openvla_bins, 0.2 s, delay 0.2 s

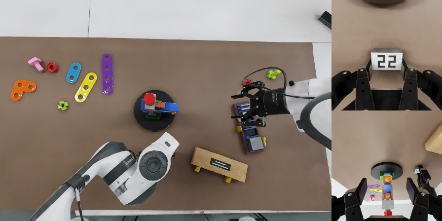R 238 -11 577, -57 10 81, -9 98 -18, 70. L -37 186 731, -2 16 99, 100 -4 3, 51. Camera 765, 2 -16 -99

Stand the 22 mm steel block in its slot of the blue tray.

110 144 121 148 119 103 167 129 126 116 127 130 133 33
